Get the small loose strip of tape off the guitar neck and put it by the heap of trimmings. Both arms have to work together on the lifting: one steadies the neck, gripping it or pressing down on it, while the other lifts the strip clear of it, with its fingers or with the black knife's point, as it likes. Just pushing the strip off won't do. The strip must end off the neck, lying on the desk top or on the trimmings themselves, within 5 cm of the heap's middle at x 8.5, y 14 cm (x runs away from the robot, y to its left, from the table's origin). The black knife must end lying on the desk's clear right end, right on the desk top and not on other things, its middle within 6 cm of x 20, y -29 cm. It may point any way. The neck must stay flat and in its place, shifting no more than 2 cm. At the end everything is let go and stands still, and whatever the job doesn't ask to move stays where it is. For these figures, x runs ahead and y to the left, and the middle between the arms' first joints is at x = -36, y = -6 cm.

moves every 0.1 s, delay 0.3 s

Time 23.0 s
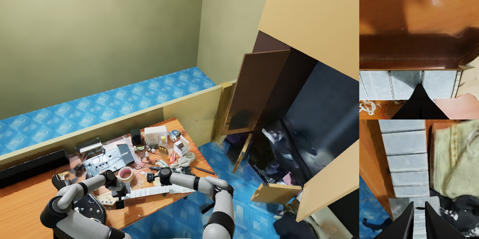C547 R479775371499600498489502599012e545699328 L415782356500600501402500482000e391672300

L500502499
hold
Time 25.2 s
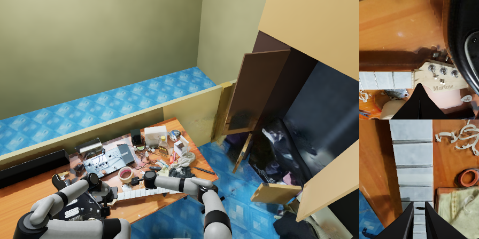C547 R453775364492600495485504599012e528705329 L403762340499600500402499480000e388655282

R482502515501497503500 L495490497
R480506520501497504500 L497493496
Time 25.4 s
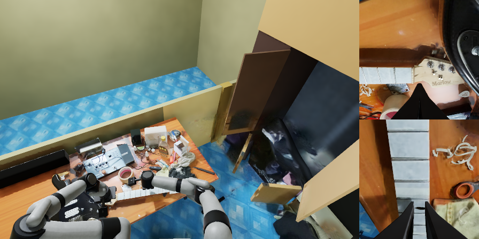C547 R449776369491599496483502599012e524705329 L403759338501600501402501481000e389652280

R486504516501499503500 L497495496
R490510506 L499497499
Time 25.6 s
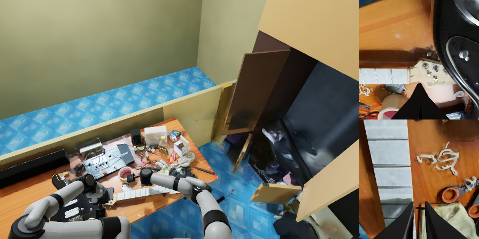C547 R446777371489599496481502598012e521705329 L402757338500600501402500481000e391649279

R490516504 Le496505497
R493516505 Le496505497
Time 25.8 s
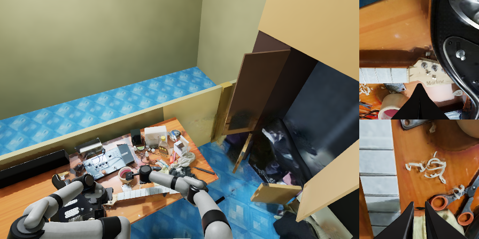C547 R445778375488599496482502598012e518705329 L401756337500600502402500481000e391648279

R496513503
R494509502 L499499501
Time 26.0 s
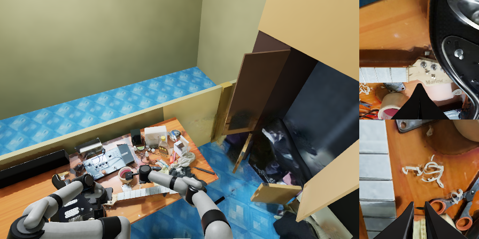C547 R443781376487599496481502598012e516706329 L401756337500600501402500481000e391648278

R494508501 L498499501
R495507501
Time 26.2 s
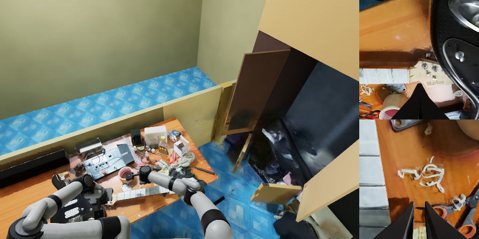C547 R443784376488599496481502598012e515707328 L402756337501600501402501481000e391648278

R496504502
R496503503
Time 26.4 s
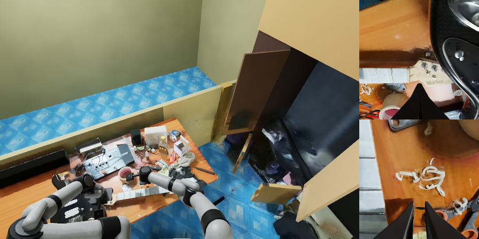C547 R443786376488599496481502598012e514708328 L401756337500600501402501481000e391648278

R496503503 Le496506497
R495504502 Le495506497
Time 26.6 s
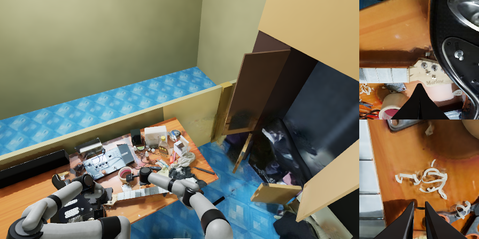C547 R443787376488599495481502598012e514709327 L401756337500600501402501481000e391648278

R495505501
R495504502
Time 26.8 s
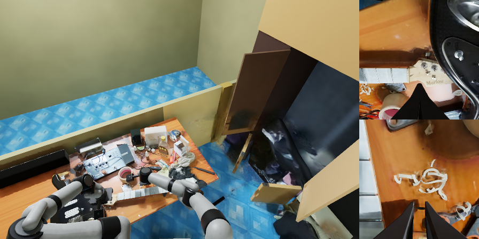C547 R443788376488599496481502598012e513709327 L401755337500600501402500482000e390649277

R496502502
R496500502
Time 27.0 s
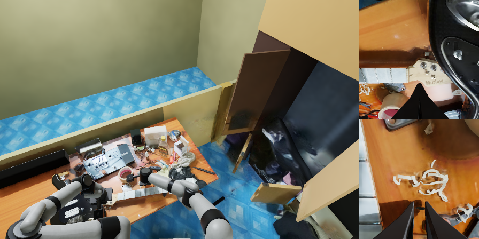C547 R443789376488599496481502598012e513710327 L401755337500600501402500481000e389650277

R496499502
R496500502
